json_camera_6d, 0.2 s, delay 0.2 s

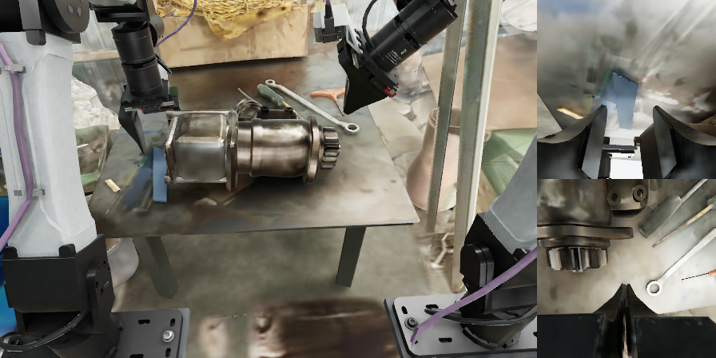R 134 -124 599, -62 47 63, 3 -79 61, 0. L -201 -65 653, 5 78 62, 97 -18 15, 50. Camera 428, -2 -73 -69
{"right": {"position": [0.134, -0.124, 0.599], "rotation": [-0.783, -0.399, -0.478, 0.029, -0.790, 0.613], "gripper": 0.000}, "left": {"position": [-0.201, -0.065, 0.653], "rotation": [-0.228, -0.594, 0.771, 0.973, -0.176, 0.151], "gripper": 0.050}}

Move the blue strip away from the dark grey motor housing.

{"right": {"position": [0.134, -0.124, 0.600], "rotation": [-0.782, -0.400, -0.477, 0.029, -0.789, 0.613], "gripper": 0.000}, "left": {"position": [-0.203, -0.057, 0.661], "rotation": [-0.204, -0.598, 0.775, 0.978, -0.163, 0.131], "gripper": 0.050}}
